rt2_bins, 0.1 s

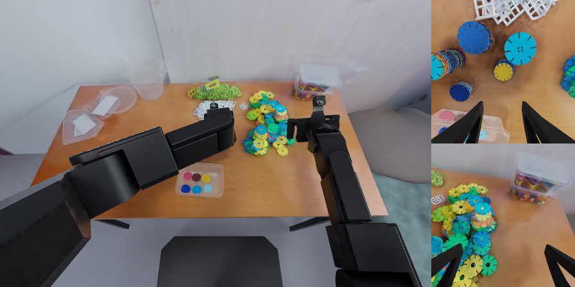R 605 -277 130, 85 -10 -52, -2 -99 17, 99. L 543 16 71, 11 1 -99, 13 -99 1, 46. Base. Camera 219 25 641, 50 0 -87, 0 -100 0

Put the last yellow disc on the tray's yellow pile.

0 128 128 128 128 128 128 1 131 130 125 129 127 127 134 128 128 128
